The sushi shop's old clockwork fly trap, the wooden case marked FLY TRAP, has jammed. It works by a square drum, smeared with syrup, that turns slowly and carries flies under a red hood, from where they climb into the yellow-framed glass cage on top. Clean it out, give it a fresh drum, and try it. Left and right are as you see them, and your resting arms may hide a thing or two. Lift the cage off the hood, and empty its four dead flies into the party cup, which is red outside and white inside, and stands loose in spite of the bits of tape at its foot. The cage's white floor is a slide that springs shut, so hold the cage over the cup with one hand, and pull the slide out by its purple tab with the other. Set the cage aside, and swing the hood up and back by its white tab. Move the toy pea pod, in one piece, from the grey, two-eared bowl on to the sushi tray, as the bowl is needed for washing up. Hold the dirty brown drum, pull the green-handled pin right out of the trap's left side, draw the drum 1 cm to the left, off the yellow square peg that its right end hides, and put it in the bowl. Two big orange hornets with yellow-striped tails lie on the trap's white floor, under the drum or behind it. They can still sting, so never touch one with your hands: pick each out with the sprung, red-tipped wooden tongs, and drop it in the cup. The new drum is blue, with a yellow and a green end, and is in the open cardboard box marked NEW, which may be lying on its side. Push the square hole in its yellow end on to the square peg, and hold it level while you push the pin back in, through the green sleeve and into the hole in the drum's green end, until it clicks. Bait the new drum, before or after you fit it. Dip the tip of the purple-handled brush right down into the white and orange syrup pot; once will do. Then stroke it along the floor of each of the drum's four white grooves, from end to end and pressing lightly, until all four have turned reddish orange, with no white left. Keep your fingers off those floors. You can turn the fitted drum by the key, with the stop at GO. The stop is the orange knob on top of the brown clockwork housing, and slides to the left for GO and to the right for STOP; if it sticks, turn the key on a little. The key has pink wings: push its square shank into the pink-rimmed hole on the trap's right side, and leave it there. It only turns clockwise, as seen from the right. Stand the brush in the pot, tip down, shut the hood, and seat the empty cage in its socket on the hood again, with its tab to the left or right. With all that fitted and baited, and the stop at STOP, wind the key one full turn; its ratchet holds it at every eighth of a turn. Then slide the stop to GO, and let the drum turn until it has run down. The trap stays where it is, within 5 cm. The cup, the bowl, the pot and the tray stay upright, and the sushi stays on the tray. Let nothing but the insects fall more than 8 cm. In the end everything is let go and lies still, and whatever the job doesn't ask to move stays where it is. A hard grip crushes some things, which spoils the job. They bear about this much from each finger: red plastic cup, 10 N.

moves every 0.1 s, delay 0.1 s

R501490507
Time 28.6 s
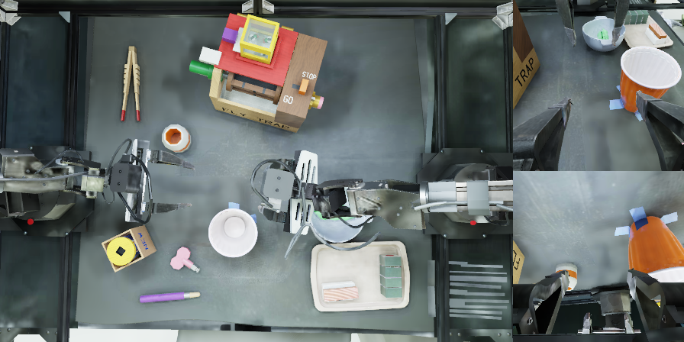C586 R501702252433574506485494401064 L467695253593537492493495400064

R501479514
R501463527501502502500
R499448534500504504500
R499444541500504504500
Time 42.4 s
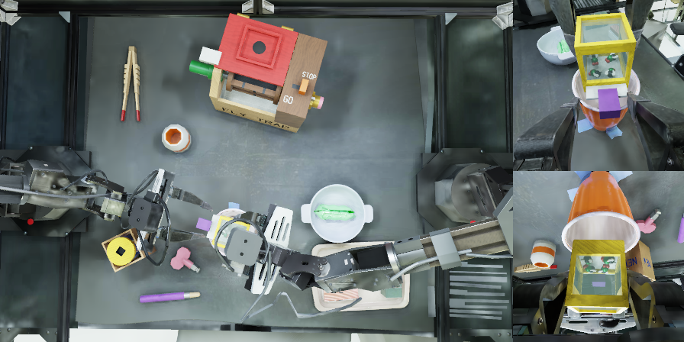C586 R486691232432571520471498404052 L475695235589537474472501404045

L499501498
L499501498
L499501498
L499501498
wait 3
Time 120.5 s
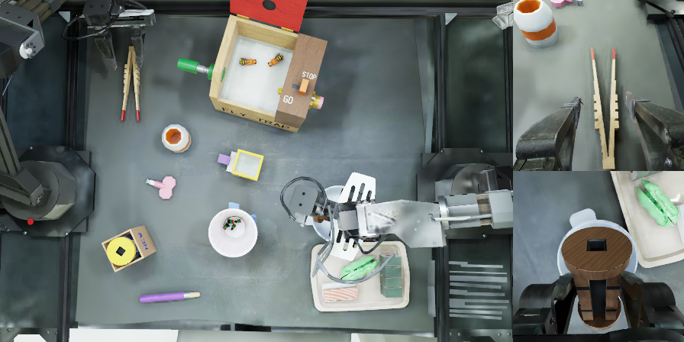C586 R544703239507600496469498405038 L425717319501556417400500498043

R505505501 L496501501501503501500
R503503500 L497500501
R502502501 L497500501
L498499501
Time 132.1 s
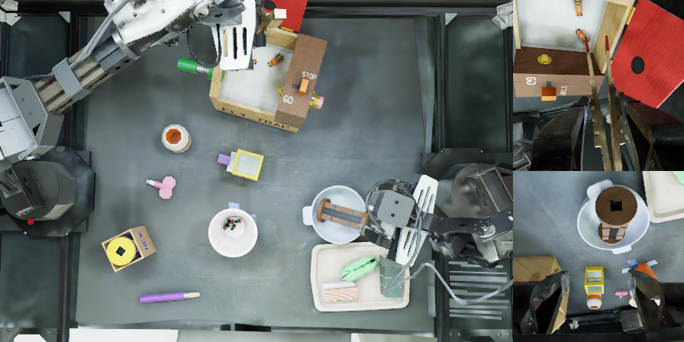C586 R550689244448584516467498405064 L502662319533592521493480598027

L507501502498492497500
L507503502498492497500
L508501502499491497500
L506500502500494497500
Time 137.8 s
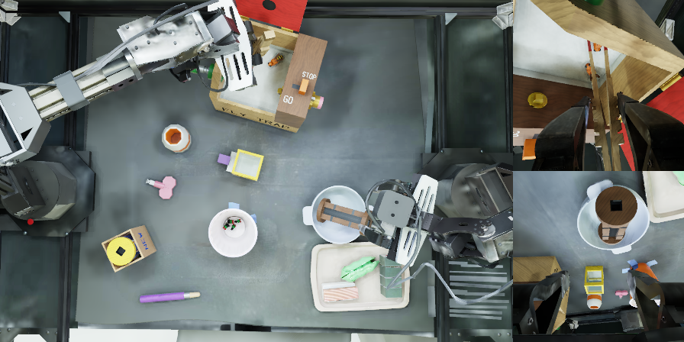C586 R550689244448584516467498405064 L499688320534591523474486596022

L501500500500500500487
L501501499500500500488
L501501500500500500488
hold
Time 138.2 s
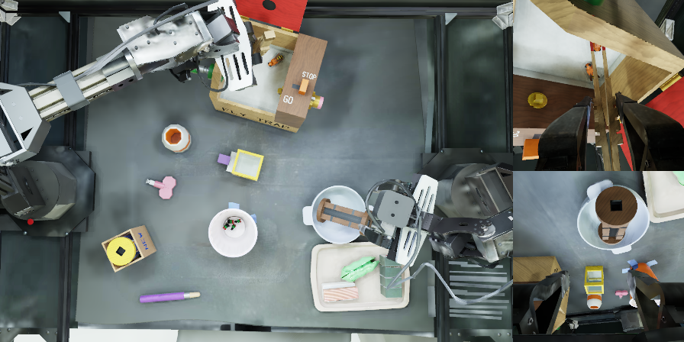C586 R550689244448584516467498405064 L499688320534591523474486596022

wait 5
L502489499
L504477498
L504460497
L504451496
L500460482499503500490
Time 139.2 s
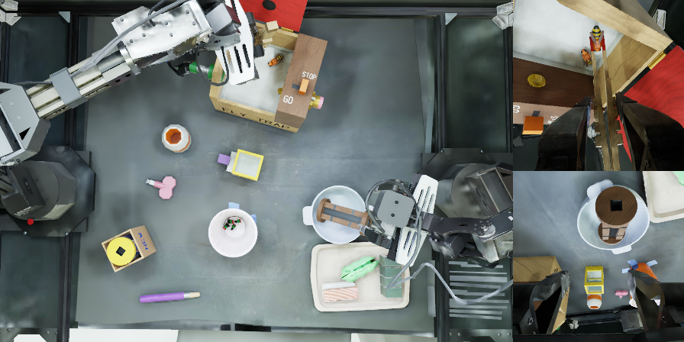C586 R550689244448584516467498405064 L500675320534591523474486595022

L498475468498507499490
L497482463498508498490
L495488458499509497490
L493496456499510498490
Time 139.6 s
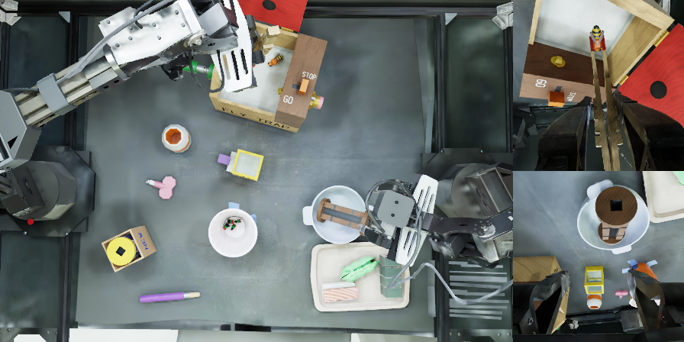C586 R550689244448584516467498405064 L499669312536591520479487597022

L492501454498510498490
L494502466498508499490
L494502467498507499490
L493504463498508499490
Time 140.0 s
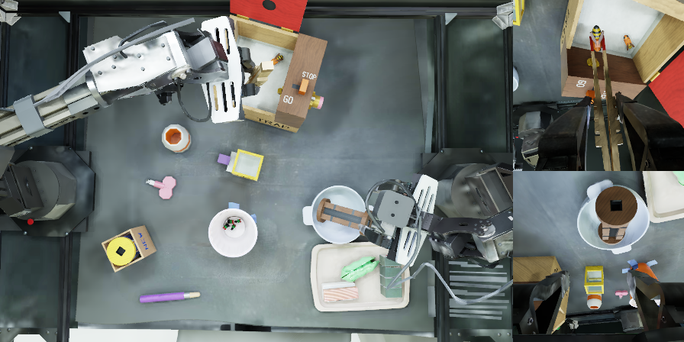C586 R550689244448584516467498405064 L497669298540591514490490599022

L493504456498510498490
L495503465499508498490
L494504466499508499490
L492505464498508499490
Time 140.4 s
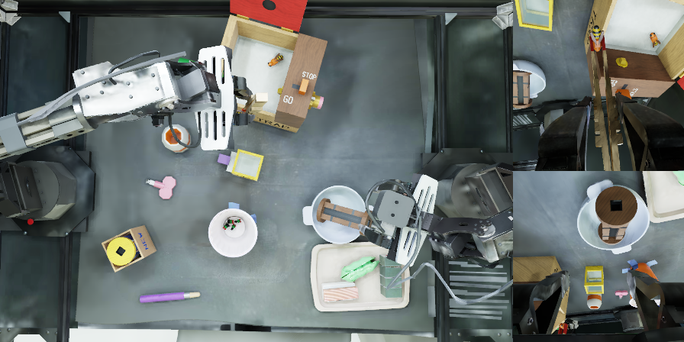C586 R550689244448584516467498405064 L496670287542590509498491600022

L492505457498510498490
L494504466498508499490
L494505467498507499490
L493506464498508499490
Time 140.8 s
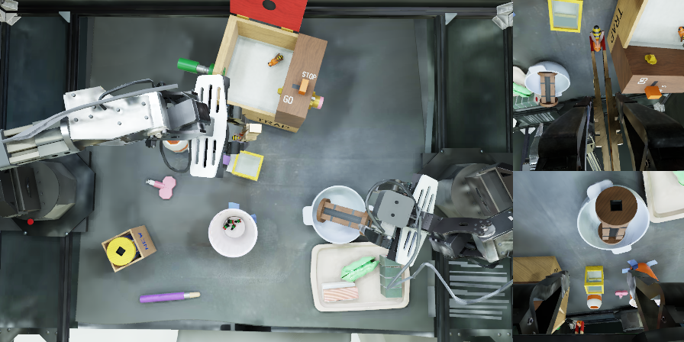C586 R550689244448584516467498405064 L494671275545589503508493599022

L492507457498510499490
L494506466499508499490
L494506466498507499490
L493507464498508499490
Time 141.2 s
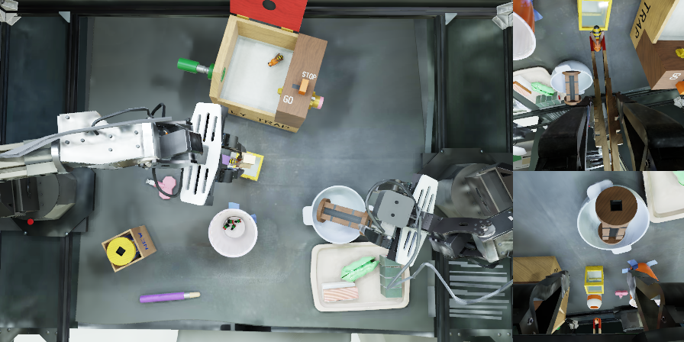C586 R550689244448584516467498405064 L493672264546589498516494598022

L492507458498509499490
L493506467498507500490
L493507467498507500490
L492507465498508499490
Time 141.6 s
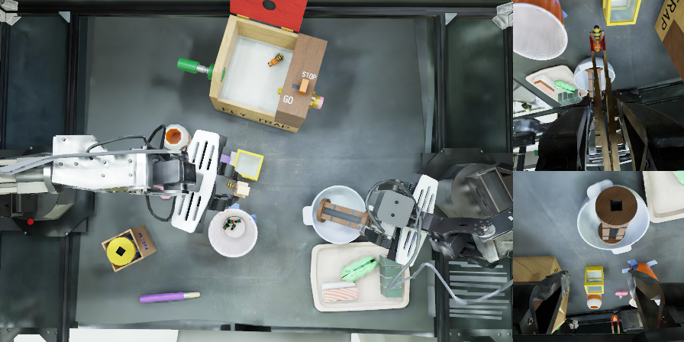C586 R550689244448584516467498405064 L491673251547588492526495597022

L492508457498510499490
L493507466498507500490
L494512471498506500490
L494515475499505500490
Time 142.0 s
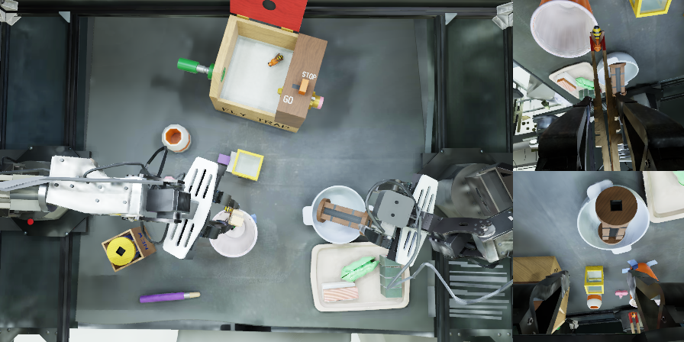C586 R550689244448584516467498405064 L489674240548587486534496594022

L494517474499506500490
L494515477499505500490
L495516486499503500490
L496516493
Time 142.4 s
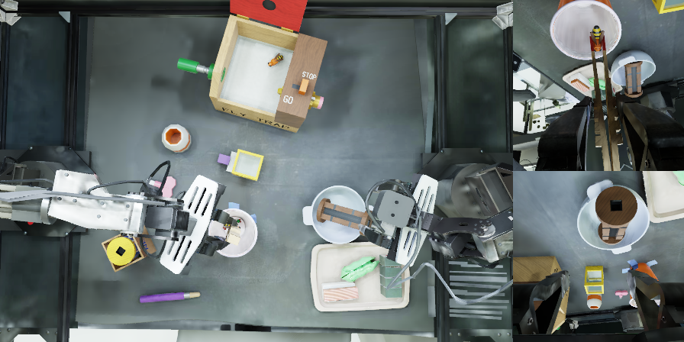C586 R550689244448584516467498405064 L488678233548586483539496592022

L497516497
L497514498
L498514498
L497515498
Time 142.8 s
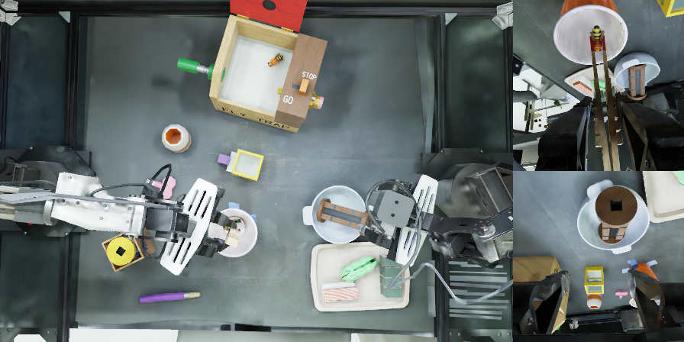C586 R550689244448584516467498405064 L488682232549586483540496592022

L498516498
L497516498
L498513498
L497511498
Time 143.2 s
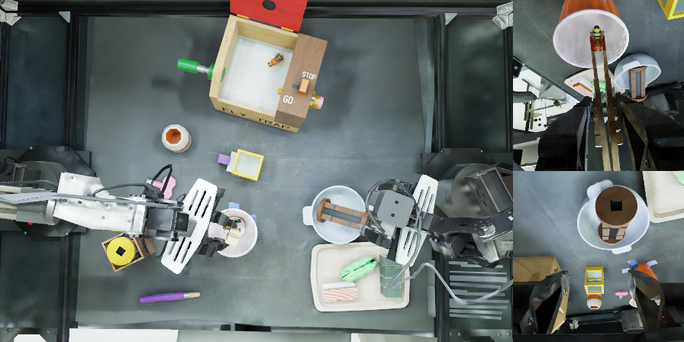C586 R550689244448584516467498405064 L488683232549585482540496592022

L498511498
L497511498
L498510497
L498507498
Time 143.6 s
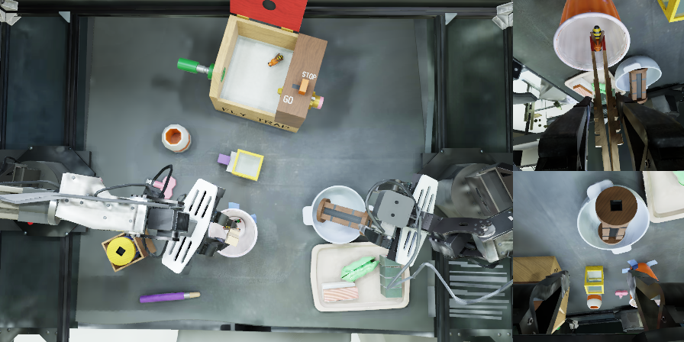C586 R550689244448584516467498405064 L487685232549586482540496592022

L498504498
L499502500
hold
hold
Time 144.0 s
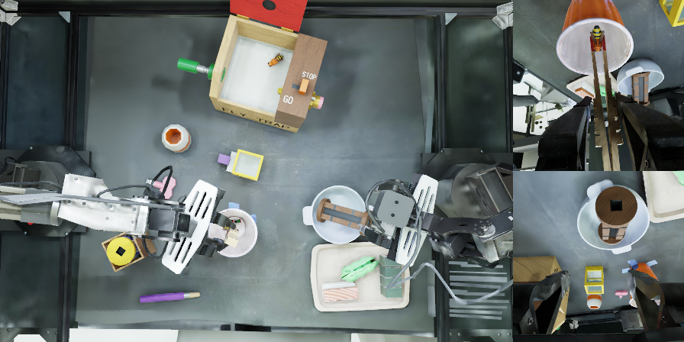C586 R550689244448584516467498405064 L487686231547586482540497592022

hold
hold
L500500501500500500514
L500500500500500500505
hold
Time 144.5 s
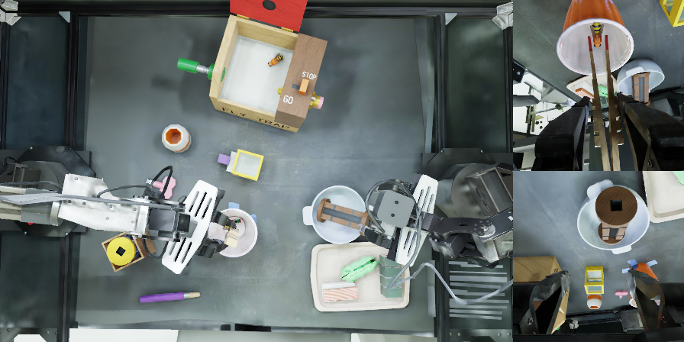C586 R550689244448584516467498405064 L487686231547586482540497592032

L500500500500500500495
hold
hold
hold
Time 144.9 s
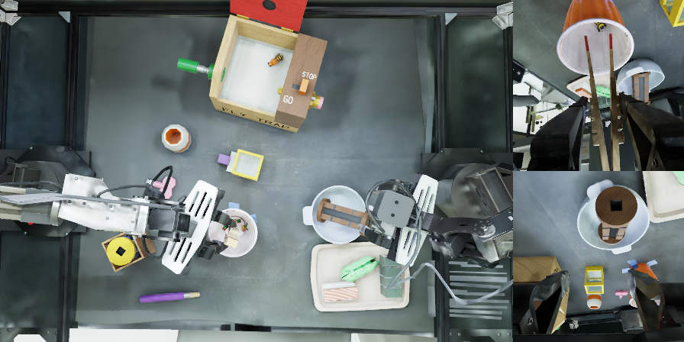C586 R550689244448584516467498405064 L487686231547586482540497592029

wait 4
L500486501500500500494
L500473501500500500494
L504468514500497498500
L507468528500493496500
L508471536500491496500
